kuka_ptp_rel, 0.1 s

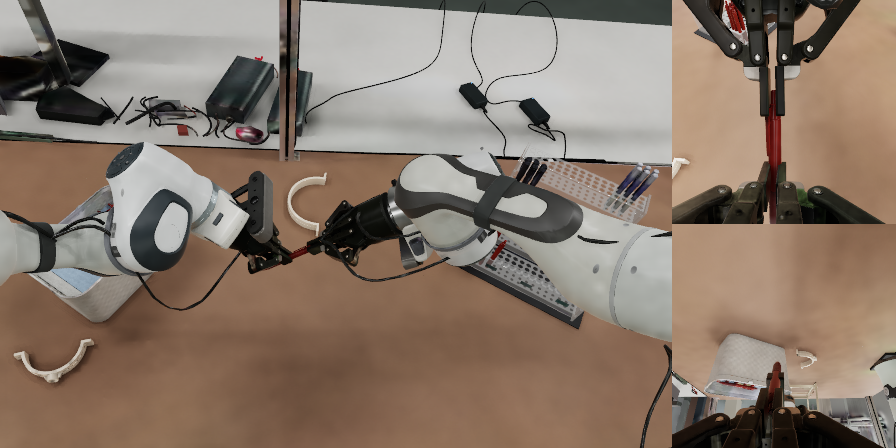R joints 10 10 24 -118 64 138 76, 491 -55 298, -2 76 -64, -100 -3 0, 8. L joints -1 22 -45 -114 -29 152 73, 490 1 264, 1 -64 -77, -100 -2 0, 9. Camera -10 -6 1097, 57 -9 -82, -3 -100 9

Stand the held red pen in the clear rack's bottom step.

R: PTP_REL {A1 0.01, A2 0.07, A3 0.07, A4 0.08, A5 0.00, A6 0.14, A7 0.07}
R: GRIP(0.3)
L: PTP_REL {A1 -0.01, A2 -0.05, A3 0.04, A4 0.03, A5 0.07, A6 0.00, A7 -0.05}
L: GRIP(0.0)
